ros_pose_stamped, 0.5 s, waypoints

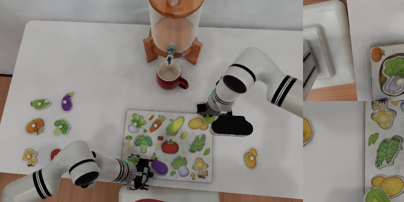R 340 -124 57, -2 5 -100, 4 100 5, 13. L 149 68 16, -6 -39 -92, 98 -17 1, 0. Camera 156 18 836, 28 5 -96, 0 -100 -5
right_pose: {position: {x: 0.3397, y: -0.1243, z: 0.0572}, orientation: {x: -0.019, y: -1.000, z: -0.023, w: 0.010}}
right_gripper: {position: 0.0130}
left_pose: {position: {x: 0.1490, y: 0.0675, z: 0.0160}, orientation: {x: 0.751, y: 0.628, z: -0.155, w: 0.133}}
left_gripper: {position: 0.0000}

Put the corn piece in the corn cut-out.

right_pose: {position: {x: 0.3158, y: -0.0409, z: 0.0578}, orientation: {x: -0.467, y: -0.880, z: -0.059, w: 0.063}}
right_gripper: {position: 0.0000}
left_pose: {position: {x: 0.1483, y: 0.0686, z: 0.0141}, orientation: {x: 0.753, y: 0.627, z: -0.152, w: 0.129}}
